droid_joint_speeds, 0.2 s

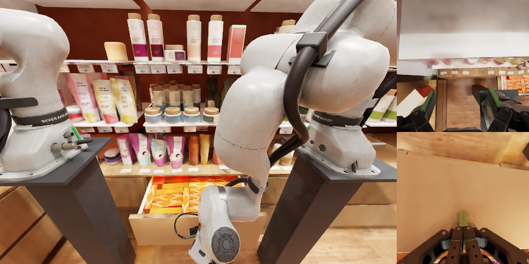R joints 119 86 -8 -91 -61 152 -11, -73 -40 192, 56 10 -82, -19 98 -1, 0. L joints 27 -86 32 -157 15 97 39, 137 683 956, 49 -1 -87, 1 -100 2, 91. Camera -427 -3 851, 89 -3 -46, -2 -100 1

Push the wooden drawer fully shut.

[-0.05, 0.02, -0.15, -0.08, -0.12, 0.18, 0.06, 1.00, 0.00, 0.00, 0.00, 0.00, 0.00, 0.00, 0.00, 0.00]
